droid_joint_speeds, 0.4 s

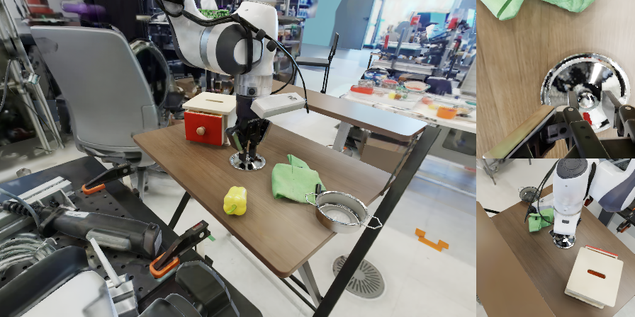R joints 7 42 -5 -108 5 150 -87, 623 26 23, 0 0 -100, -100 8 0, 32. Camera 184 -369 355, 62 60 -51, 72 -70 4

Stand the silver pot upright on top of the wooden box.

[-0.13, -0.25, -0.02, -0.16, -0.02, -0.09, -0.15, 0.64]
